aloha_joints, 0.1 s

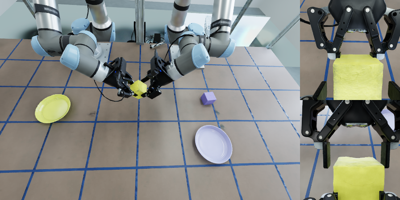R joints 95 -83 120 -133 -44 -85, 454 -11 188, 0 71 -70, 100 1 1, 52. L joints -94 -95 -121 -47 46 81, 453 20 199, 0 -71 -71, -100 -1 0, 85. Camera 814 21 708, -50 6 -86, 2 100 6
[-1.644, -1.658, -2.111, -0.822, 0.797, 1.420, 0.97, 1.650, -1.443, 2.090, -2.314, -0.773, -1.478, 0.59]

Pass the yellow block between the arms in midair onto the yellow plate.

[-1.605, -1.611, -2.097, -0.921, 0.793, 1.474, 1.00, 1.630, -1.453, 2.096, -2.286, -0.774, -1.505, 0.12]
